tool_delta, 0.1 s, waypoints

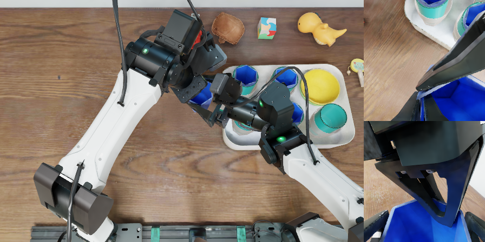R 43 649 292, -87 18 46, 44 -15 88, 69. L 33 650 316, 36 89 27, 56 3 -83, 5. Camera 906, 1 95 32, 100 -1 0

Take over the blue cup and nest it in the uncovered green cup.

R496500500500499501482 L500500500500500499495
